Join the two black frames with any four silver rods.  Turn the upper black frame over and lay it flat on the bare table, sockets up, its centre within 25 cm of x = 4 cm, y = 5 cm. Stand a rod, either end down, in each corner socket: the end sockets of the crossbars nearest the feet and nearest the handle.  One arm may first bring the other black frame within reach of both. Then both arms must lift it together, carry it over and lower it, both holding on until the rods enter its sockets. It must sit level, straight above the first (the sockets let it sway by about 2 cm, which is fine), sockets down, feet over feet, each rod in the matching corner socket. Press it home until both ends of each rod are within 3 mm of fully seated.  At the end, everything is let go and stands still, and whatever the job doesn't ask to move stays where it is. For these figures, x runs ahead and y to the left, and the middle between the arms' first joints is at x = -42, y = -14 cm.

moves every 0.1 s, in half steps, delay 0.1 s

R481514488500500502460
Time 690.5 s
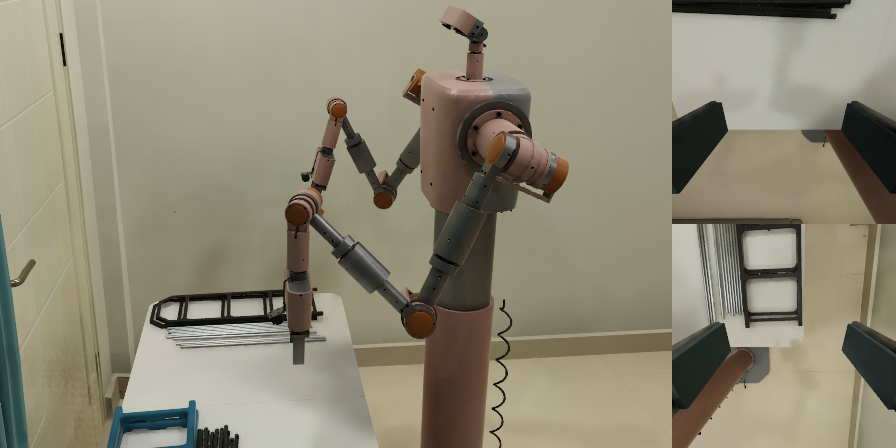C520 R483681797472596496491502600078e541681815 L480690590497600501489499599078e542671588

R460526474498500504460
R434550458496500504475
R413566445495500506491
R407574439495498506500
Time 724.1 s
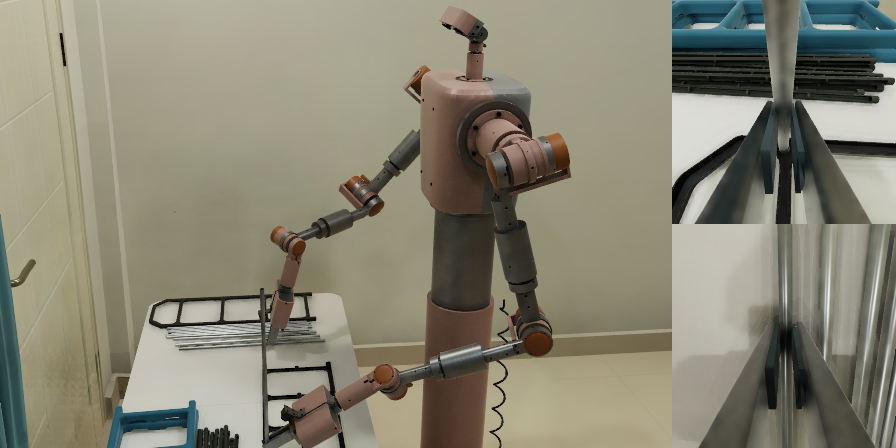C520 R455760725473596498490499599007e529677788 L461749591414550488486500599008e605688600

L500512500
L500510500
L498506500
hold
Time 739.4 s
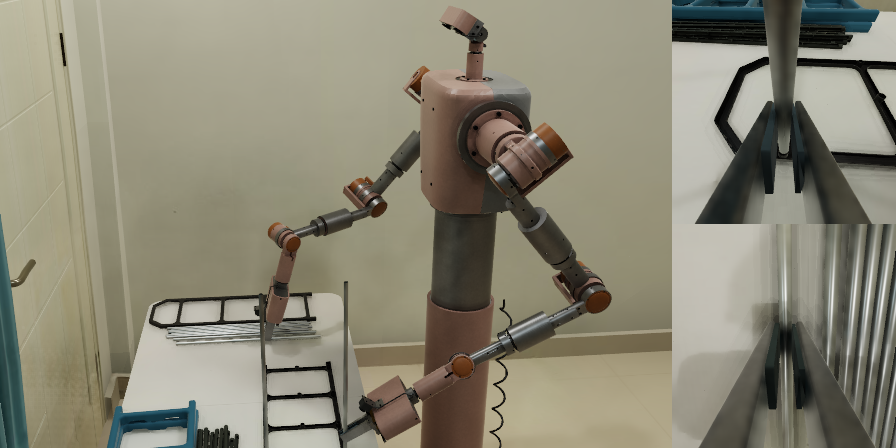C520 R452760732474597497491500600007e531678790 L503745595414550488485499599008e641675623

hold
hold
hold
L500502500
L500506500
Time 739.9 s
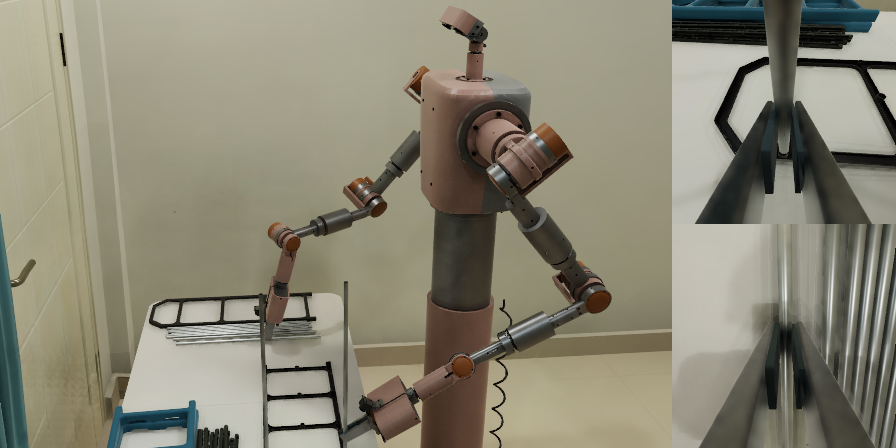C520 R452760732474597497491500600007e531678790 L503746595414550488485499599008e641675623

L500508500
L500510500
L500512500
L500512500
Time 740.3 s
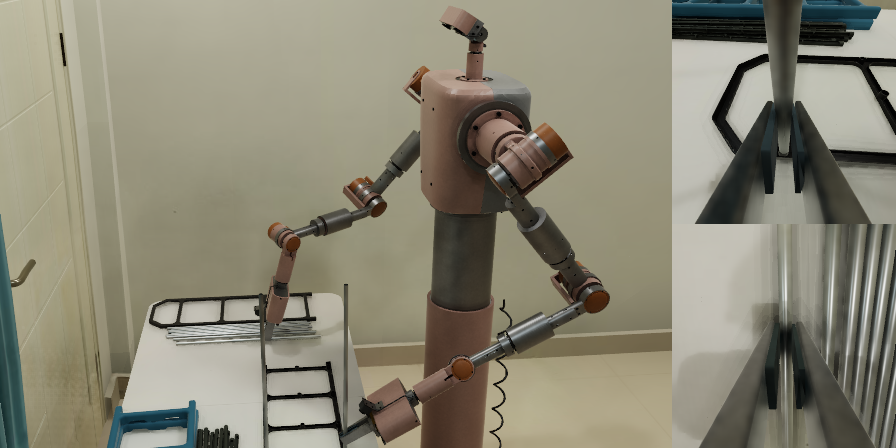C520 R452760732474597497491500600007e531678790 L503747595414550488485499599008e640675624

L498510500
L498510500
L500510500
L502510500
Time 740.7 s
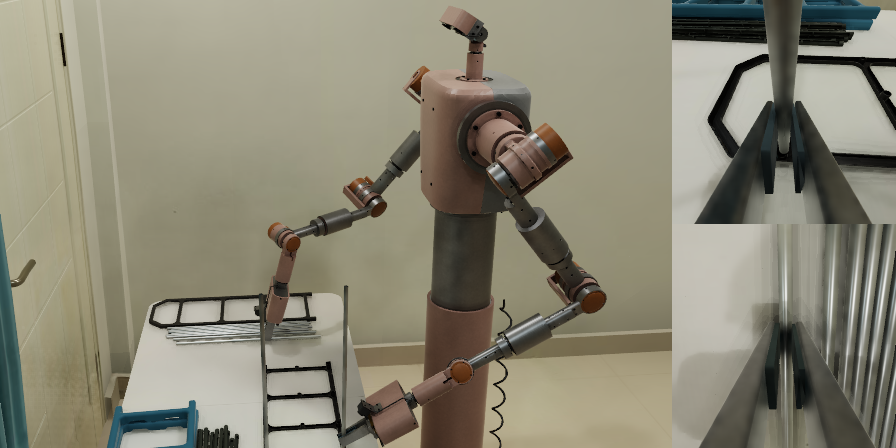C520 R452760732474597497491500600007e531678790 L502748595413549488486499599008e639676624

L502506500
L502504500
L504506500
L504506498
L502506498
L502504500
L502504500
L504504500
L504504500
L502504500
L502504500
L504504500
L504504498
L502502498
L502498500
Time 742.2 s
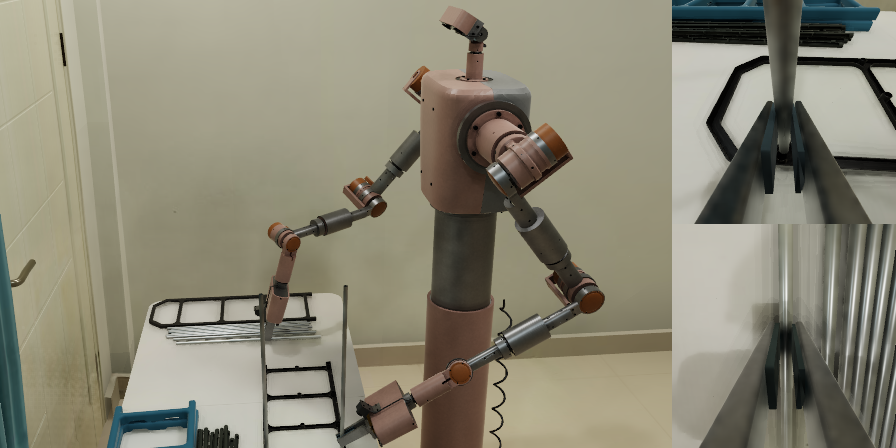C520 R452760732474597497491500600007e531678790 L501748595413548488486499599008e638676625

L504490500
L502480500
L500466500
L498456500
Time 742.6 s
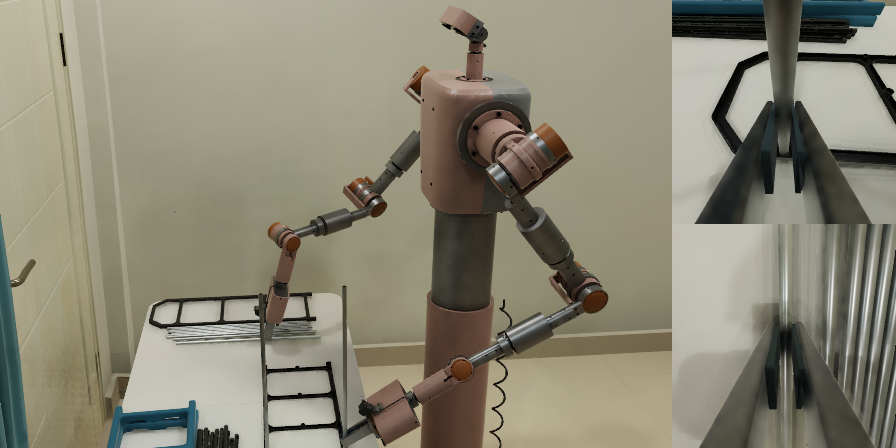C520 R452760732474597497491501600007e531678790 L503747595415550487485500599008e640675624

L498466502
L498480502
L496494500
L496502500
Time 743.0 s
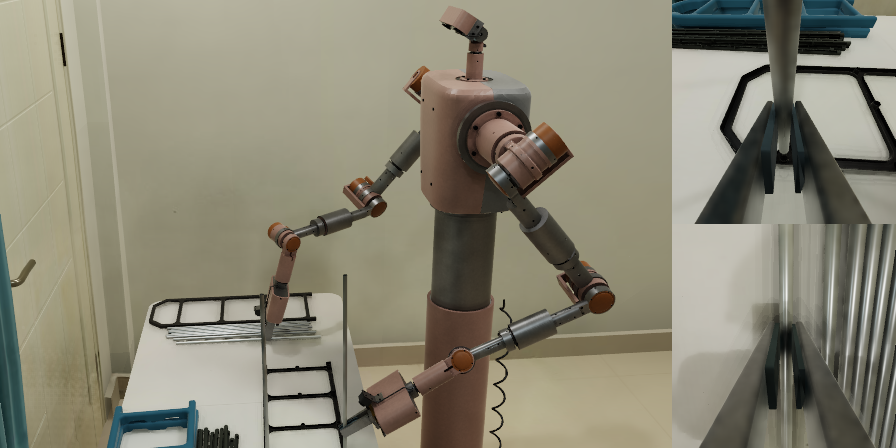C520 R452760732474597497491500600007e531678790 L503742595414550488485500599008e642674621

hold
hold
hold
hold
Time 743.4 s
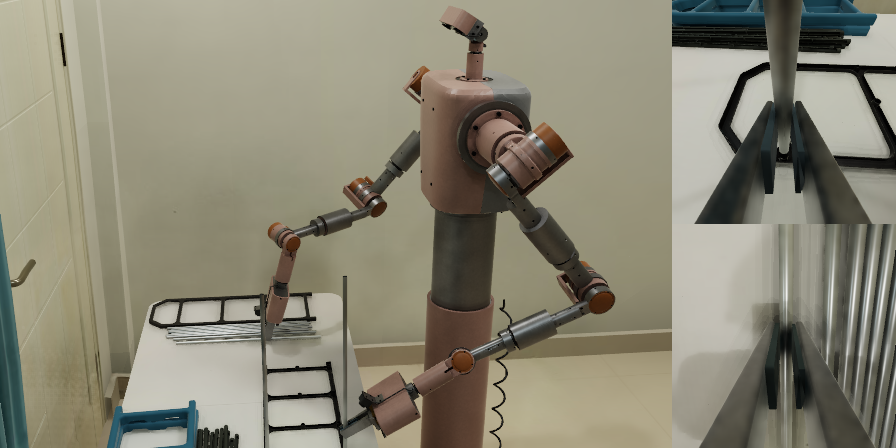C520 R452760732474597497491501600007e531678790 L503743595414550488486499599008e642674621

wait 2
L500504500
L502506500
L502510500
L502514500
L500512500
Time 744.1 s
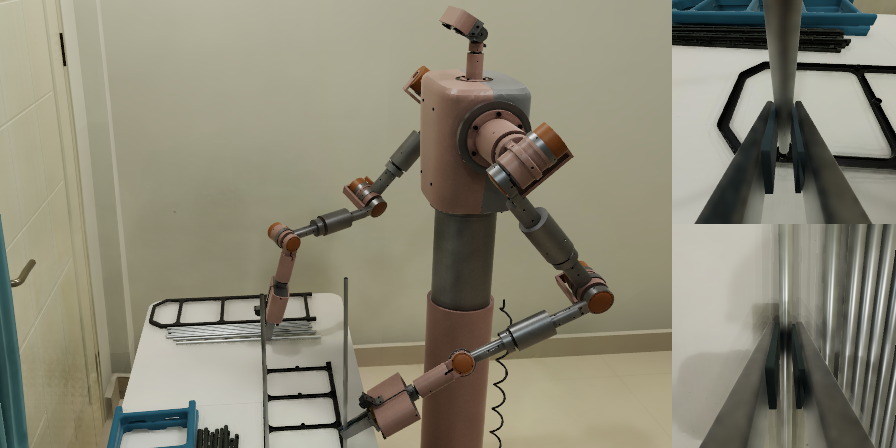C520 R452760732474597497491501600007e531678790 L503744595414550488486499599008e642675622

L500508500
hold
hold
hold
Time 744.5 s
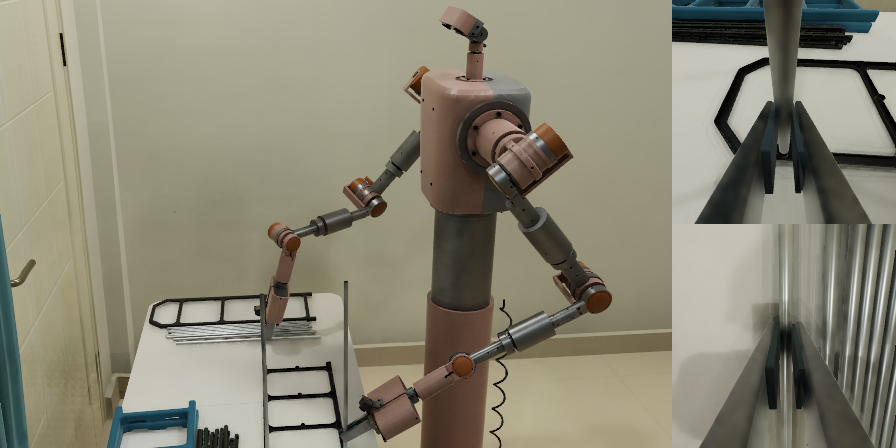C520 R452760732474597497491501600007e531678790 L503745595414550488485499599008e641675623

hold
L500504498
L500506498
L500510500
L502512500
L500512500
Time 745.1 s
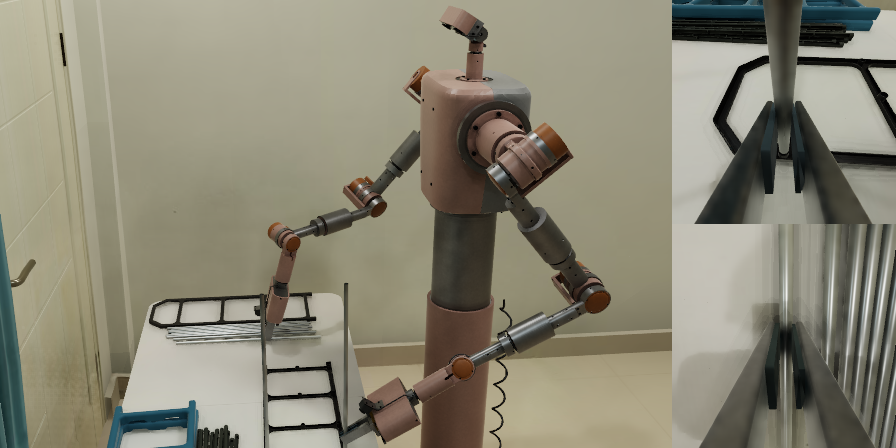C520 R452760732474597497491501600007e531678790 L503747595414550488486499599008e640675623

L500512500
L498510500
L498510498
L498508500
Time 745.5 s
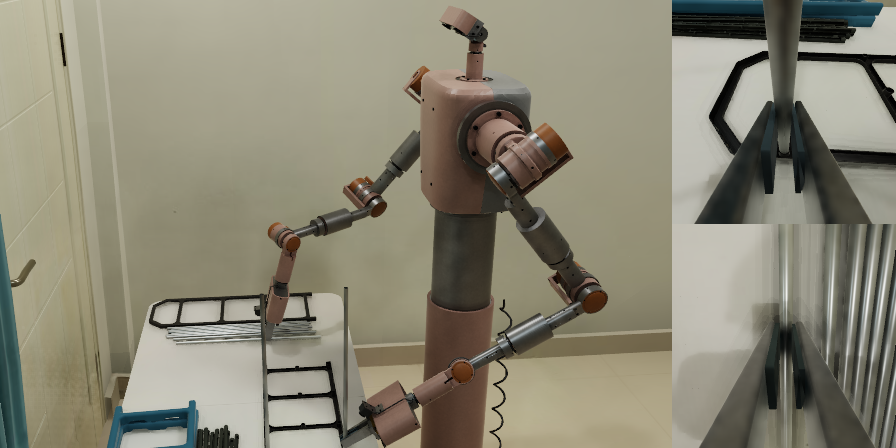C520 R452760732474597497491501600007e531678790 L503749595414550488485499599008e639676624

L500506500
hold
hold
hold
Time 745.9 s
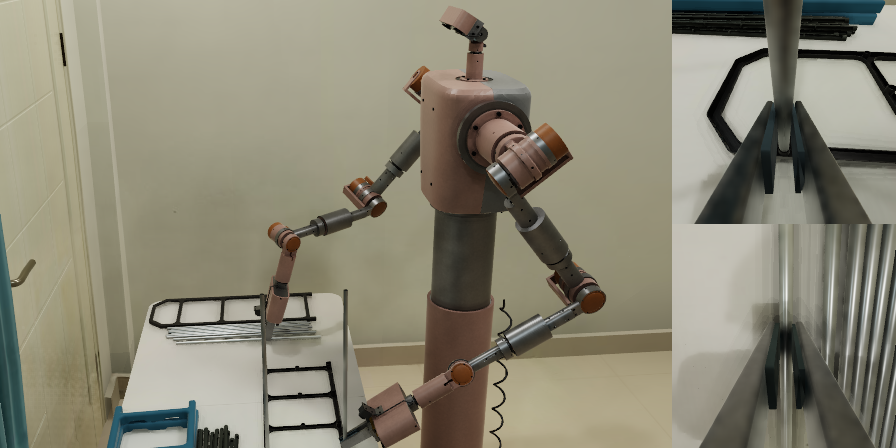C520 R452760732474597497491501600007e531678790 L503750595414550488485499599008e638676624

hold
R500486500 L500500500500500500523
R500472502 L502500500500500500523
R509454493495496510493 L514494501500500500512
R518440484490492517493 L524488502
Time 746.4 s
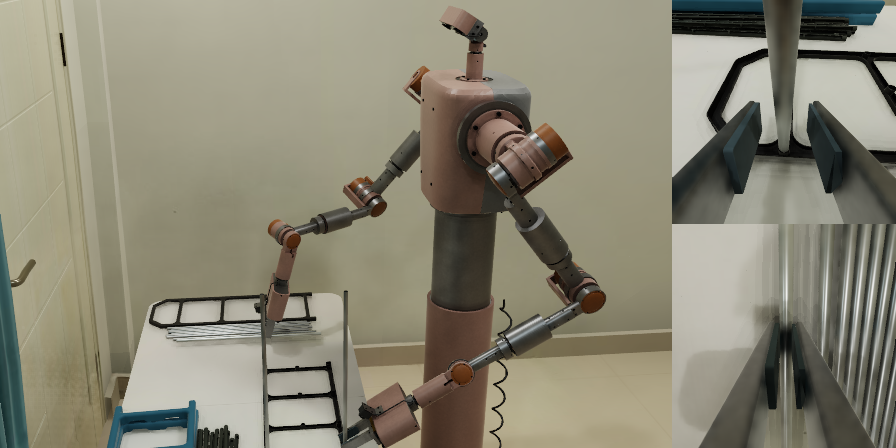C520 R452756732473596497490501600007e533679792 L503750595414550488485499599030e639675625

R537440471481484530493 L541474512
R548442462474478540493 L554464521500504500500
R560446464474476542493 L541464556500514500500
R558444463474476544493 L524466589500524500500
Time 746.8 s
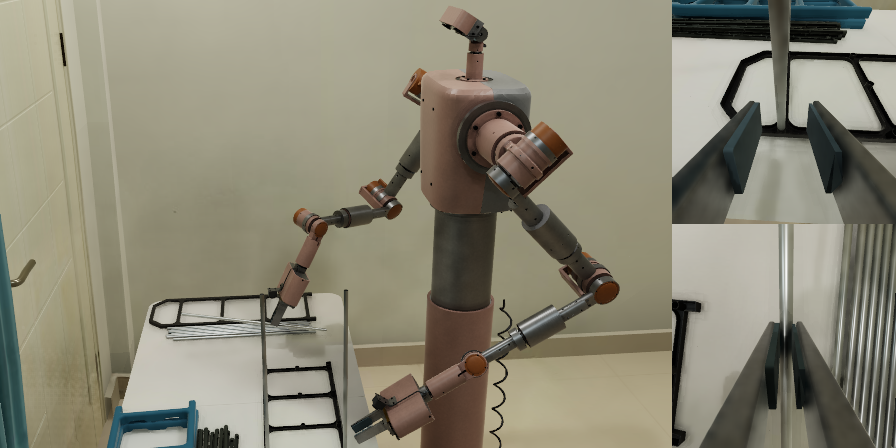C520 R459744725453586479477512597007e546685804 L511744598414550490487499599030e647671625

R560446462472476544493 L507466613500532500500
R560446462472476542493 L498466624500534500500
R560446464474476542493 L496466630500536500500
R560446464474476544493 L494466630500536500500
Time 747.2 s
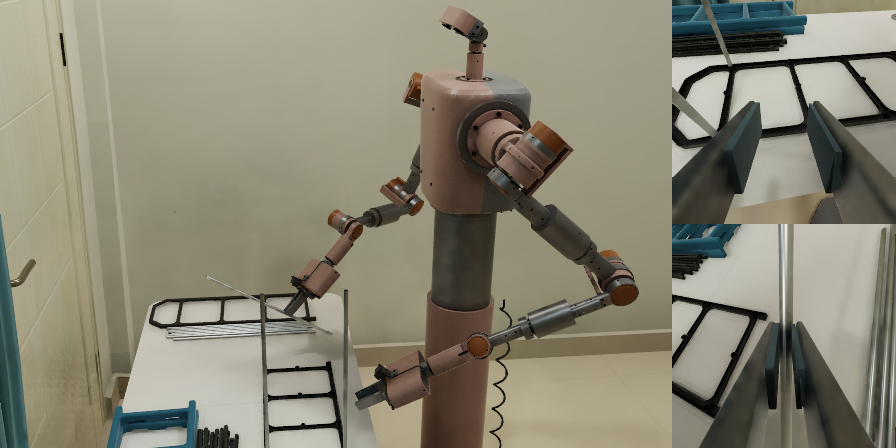C520 R469731717435561454456520588007e564687819 L512737621414550508509499600030e652668615

R560448462474474542493 L494466630500538500500
R560448462474474542493 L492464630500538500500
R558446463474476542493 L494464630500536500500
R558446463474478542493 L494464630502536500500
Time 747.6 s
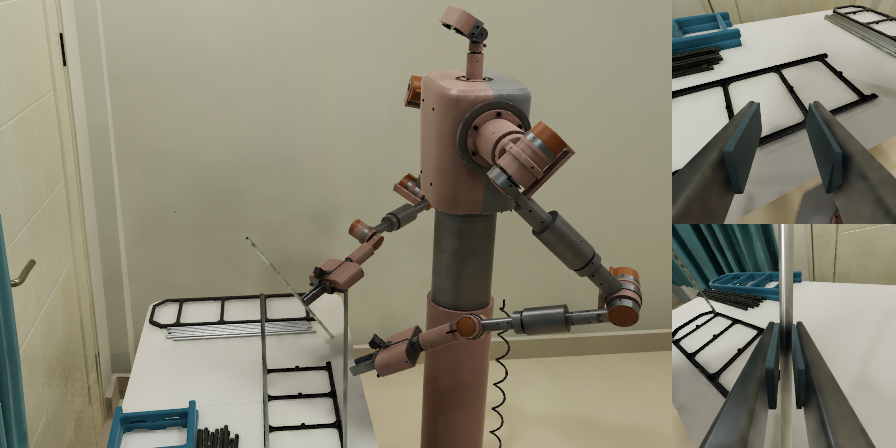C520 R481719708432527432434518573007e576686827 L511731647419550530535500594030e646672598

R558448461474478542493 L494464630502538500500
R556448461472476542493 L494464628500538500500
R552448463474478540493 L492468622500534500500
R547452466476480538493 L491470618500532500500
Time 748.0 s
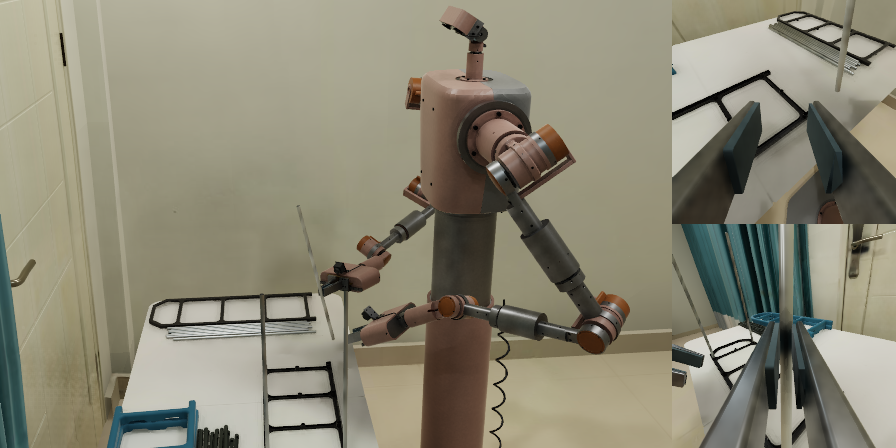C520 R493708700442493419419508558007e583686824 L510724673429550550557499582030e629680587

R535466475481486526493 L484488587500520500500
R519480486489490515493 L477502556502510502500
R509492493495496506493 L481510530
R502498498 L484508517
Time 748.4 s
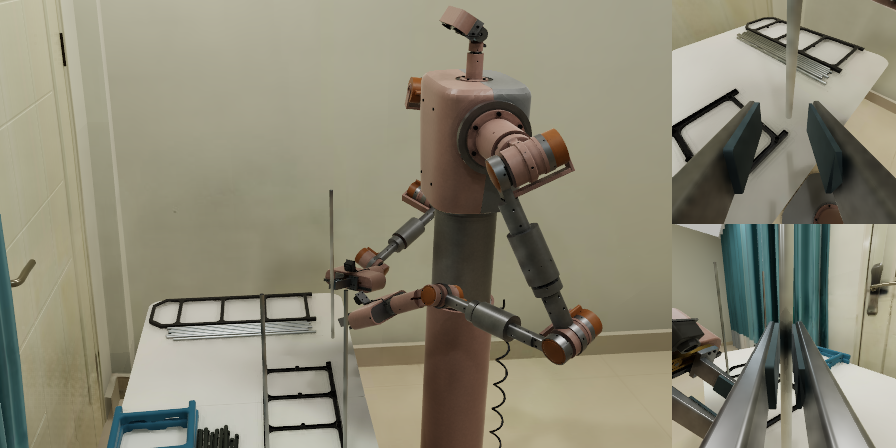C520 R499702696452475416413500550007e582687819 L506722688436550558567499574030e613685586

R500500500 L493506507
hold
hold
hold
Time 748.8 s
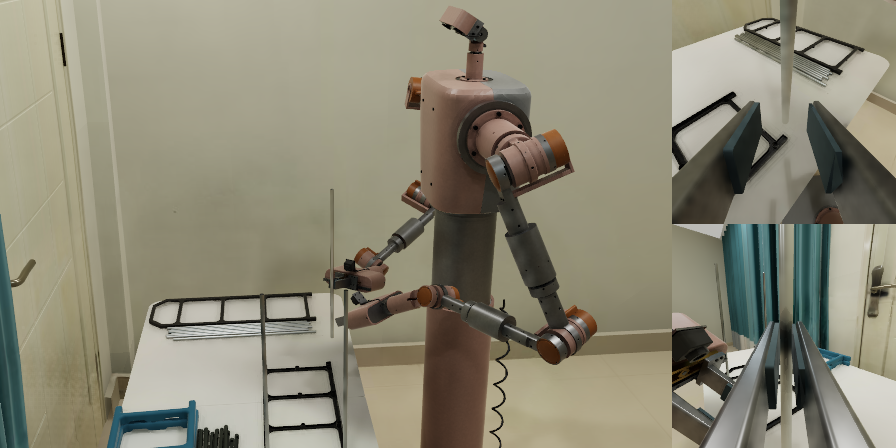C520 R499701696452475416413500550007e581687819 L505723690436550559567499574030e611686588

L495504506
L489508511
L478514522498502500500
L471520529
L471520527e480510536
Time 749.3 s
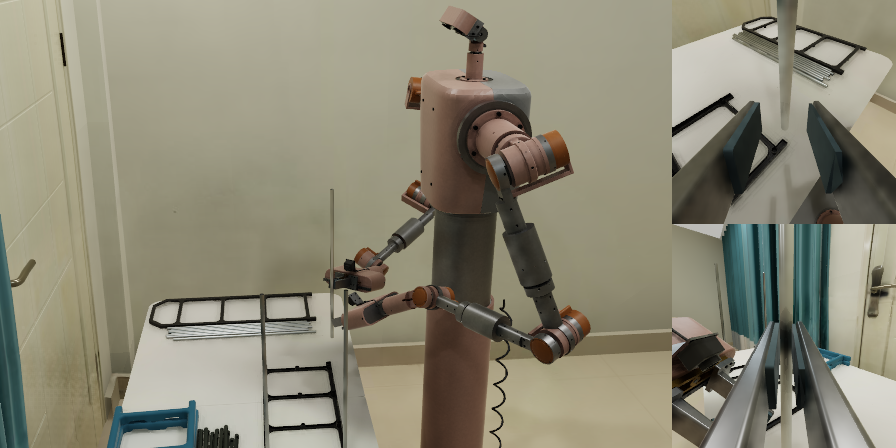C520 R499701696452475416413500550007e581687819 L502726693437550559568500573030e608687590

L476520524e488508537
L482512516
L489508511
L493504505500500500470
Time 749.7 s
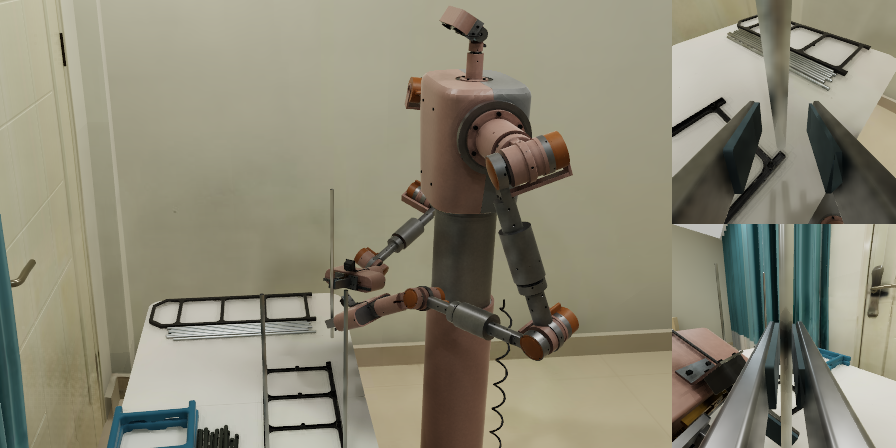C520 R499701696452475416413500550007e581687819 L498729697437551559568500573030e605688596

L496502502500500500470
L498500500500500500488
L500500500500500500493e509500511
R500500500500500500519 L500500500500500500493e511500513
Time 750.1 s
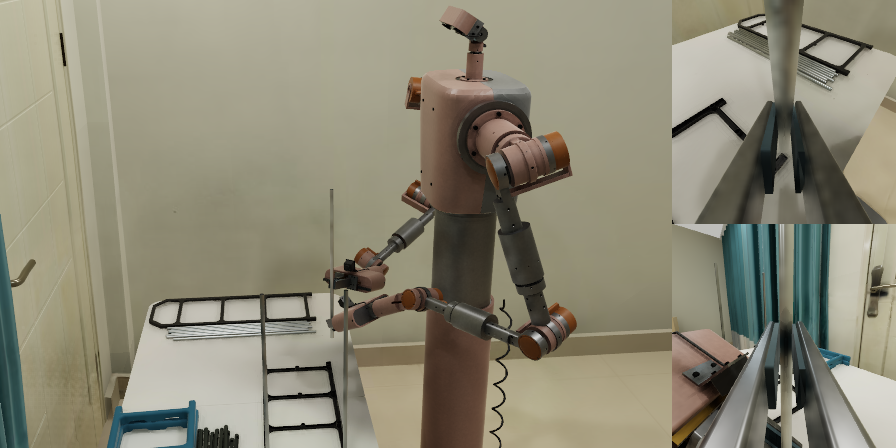C520 R499702696452475416413500550007e581687819 L497729697437551559568500573008e605688597

R502500500500500500519 L500500502500500500493
R514508523500500500509
R525514549
R503530557511508485500 L473506493500498500493
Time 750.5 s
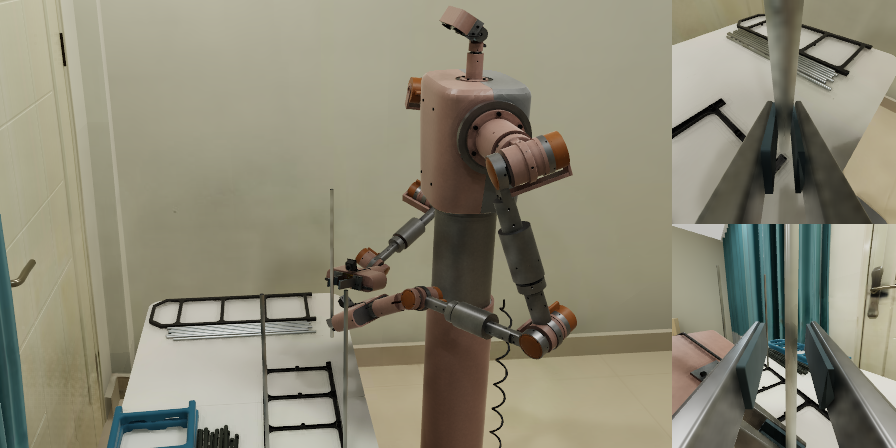C520 R501702698452474416413500549025e583687821 L497729698437551559568500573008e605689598

R475540554521516472500 L445512489500494500493
R451540548526522462495 L411516483500490502493e455506532
R438544542528524456495 L393520482500488502493e442506541
R434542540530526457500 L383522479500486502493
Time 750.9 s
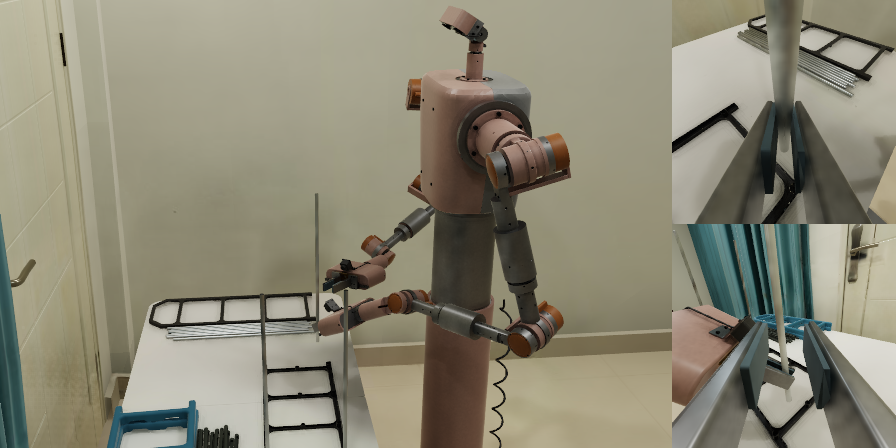C520 R495711709439499421421511560022e586684830 L485732695434550556565500576008e598689602

R432540540530526457500 L383522479500486502493
R434538538528524454500 L385520481500486500493
R434540538530524455500 L385520481500486500493
R432540538530524455500 L415524486500490502493
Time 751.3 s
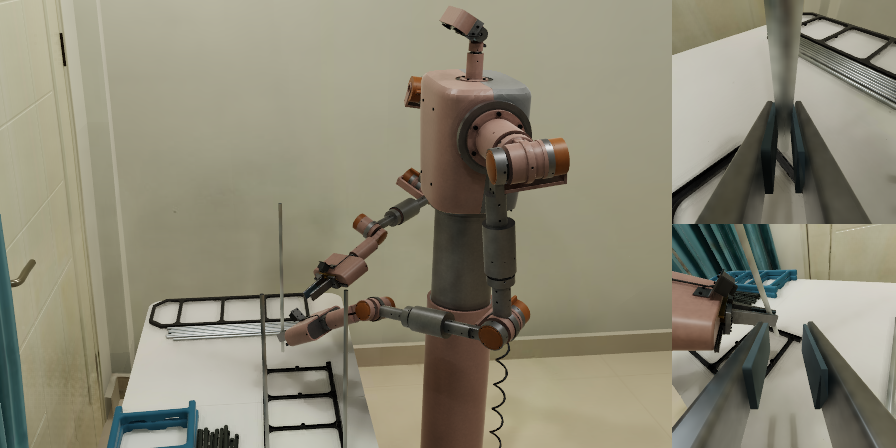C520 R481721718432538438440519578021e575683833 L462737691429550549557501582008e585689610

R430538536528526456500 L447528491500494500493e458492518
R430536534528526456500 L476526496e476496504
R430538534528526454500 L492518499
R430538534528526454500 L500508502
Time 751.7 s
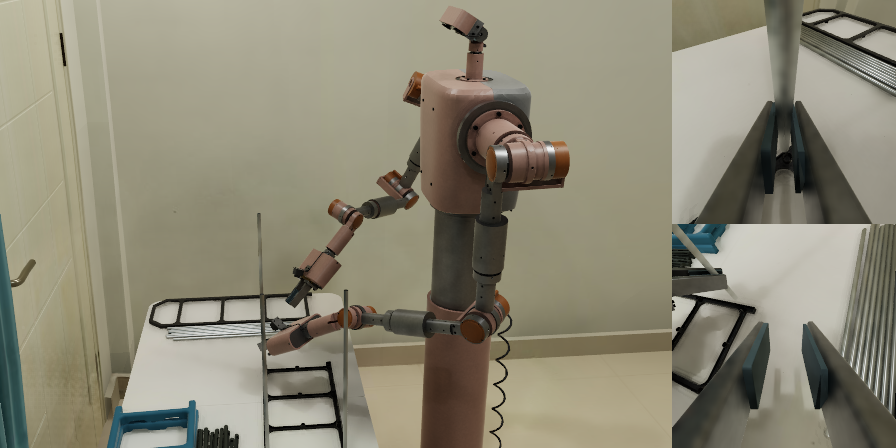C520 R468731727440571462462516591021e557684824 L452742689427550546554500584008e577688614

R430538534528526454500
R433534532528524456500
R435532530526522458500
R454522520519516470500 Le493500487
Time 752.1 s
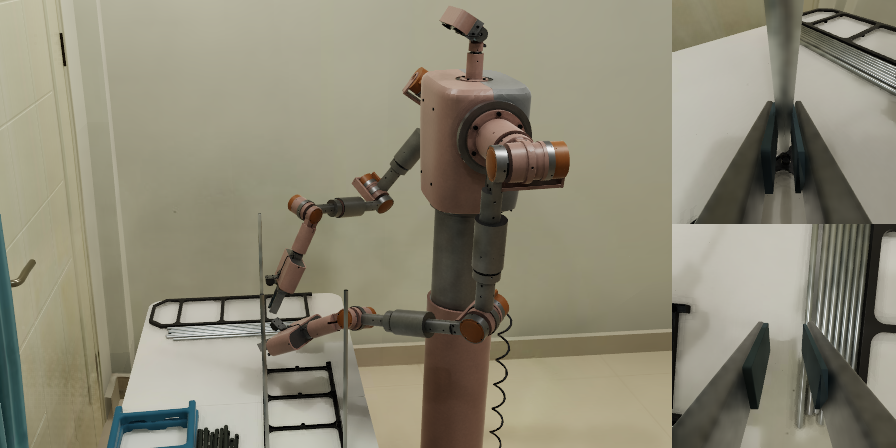C520 R455740735463592489483505598021e536681807 L452742690427550546554500584008e577688614

R471514513512512481500 Le491500485
R487506505505506492500
R496502502
hold
